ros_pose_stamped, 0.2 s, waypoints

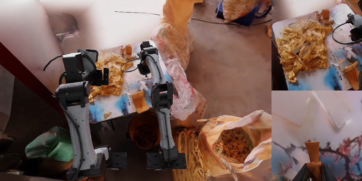R 521 -52 79, 18 5 -98, 36 -93 1, 17. L 307 178 399, 77 -7 -63, -10 -100 -1, 98. Camera -101 0 974, 48 1 -88, 1 -100 0
right_pose: {position: {x: 0.5206, y: -0.0522, z: 0.0793}, orientation: {x: -0.979, y: -0.182, z: -0.093, w: 0.011}}
right_gripper: {position: 0.0165}
left_pose: {position: {x: 0.3069, y: 0.1778, z: 0.3988}, orientation: {x: 0.902, y: -0.046, z: 0.429, w: 0.018}}
left_gripper: {position: 0.0982}

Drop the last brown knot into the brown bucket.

right_pose: {position: {x: 0.5057, y: -0.0643, z: 0.1112}, orientation: {x: -0.979, y: -0.179, z: -0.102, w: 0.001}}
right_gripper: {position: 0.0119}
left_pose: {position: {x: 0.3069, y: 0.1779, z: 0.3989}, orientation: {x: 0.902, y: -0.046, z: 0.429, w: 0.018}}
